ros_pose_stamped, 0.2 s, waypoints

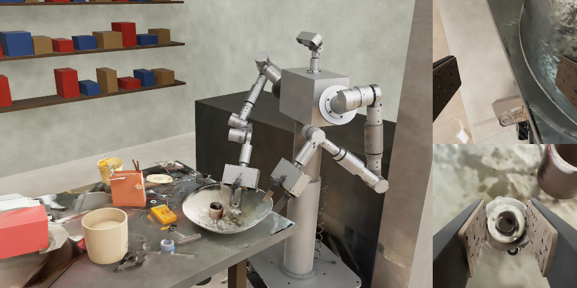R 417 192 47, 37 40 -84, 73 -68 0, 30. L 377 438 167, 58 -1 -82, 0 -100 1, 78. Camera 1018 1616 884, -32 -88 -34, -94 34 0
right_pose: {position: {x: 0.4167, y: 0.1925, z: 0.0474}, orientation: {x: -0.878, y: -0.384, z: -0.261, w: 0.116}}
right_gripper: {position: 0.0299}
left_pose: {position: {x: 0.3766, y: 0.4377, z: 0.1667}, orientation: {x: 0.953, y: 0.001, z: 0.302, w: 0.005}}
left_gripper: {position: 0.0779}

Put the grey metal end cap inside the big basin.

right_pose: {position: {x: 0.4167, y: 0.1924, z: 0.0461}, orientation: {x: -0.877, y: -0.387, z: -0.259, w: 0.114}}
right_gripper: {position: 0.0528}
left_pose: {position: {x: 0.3756, y: 0.4399, z: 0.1657}, orientation: {x: 0.953, y: 0.002, z: 0.302, w: 0.004}}
